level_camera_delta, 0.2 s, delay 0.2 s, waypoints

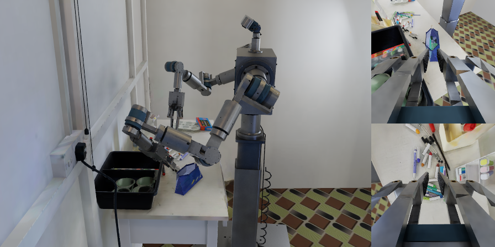R -65 748 1954, -8 96 -26, -96 0 30, 22. L -64 705 1415, 36 68 64, 87 -1 -48, 19. Camera 880, 0 34 94, 100 0 0

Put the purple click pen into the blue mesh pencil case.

R457533557502500499502 L500500500498500500501
